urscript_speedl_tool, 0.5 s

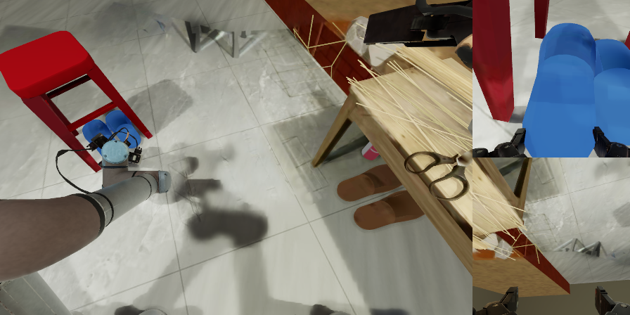R 212 156 273, 1 54 84, -100 -1 1, 88. L -562 789 486, -52 74 42, 60 -2 80, 77. Camera 857, -2 86 51, 100 3 0

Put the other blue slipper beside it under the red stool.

speedl(in_tool([0.000, 0.000, 0.000, 0.00, 0.00, 0.00]), a=5) # right
rq_move(0) # right
speedl(in_tool([0.007, -0.008, 0.056, 0.00, 0.00, 0.00]), a=5) # left
rq_move(87) # left
